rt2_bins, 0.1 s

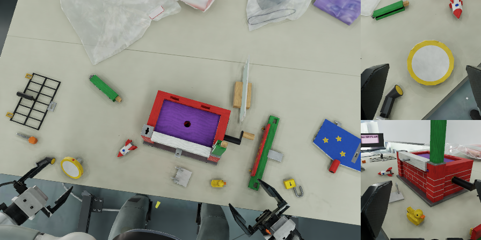R 175 -164 97, 64 76 13, 76 -65 2, 82. L 137 285 64, 80 -41 -44, -57 -76 -31, 76. Camera 141 -16 837, 24 4 -97, 17 -98 0

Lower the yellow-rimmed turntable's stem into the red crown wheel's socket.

0 128 128 128 128 128 128 0 128 128 128 128 128 128 22
